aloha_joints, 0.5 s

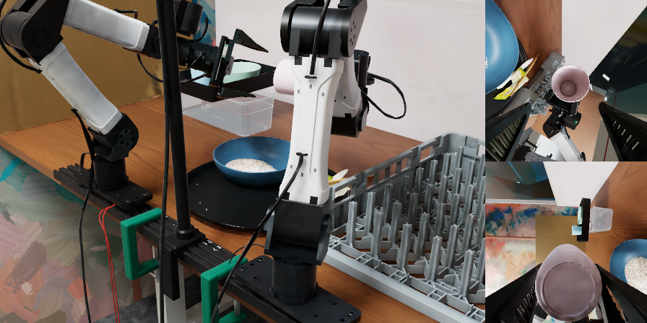R joints 27 104 45 60 -44 90, 362 54 229, 35 94 1, 2 1 -100, 66. L joints 0 56 31 3 42 -96, 304 142 244, 70 -66 -28, 43 7 90, 94. Camera -522 -701 546, 63 67 -40, 73 -68 -1
[-0.001, 0.981, 0.532, 0.045, 0.741, -1.679, 1.00, 0.473, 1.820, 0.779, 1.053, -0.762, 1.564, 0.70]

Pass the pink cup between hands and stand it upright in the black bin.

[-0.112, 1.121, 0.574, 0.170, 0.637, -1.731, 1.00, 0.474, 1.821, 0.779, 1.055, -0.760, 1.564, 0.43]
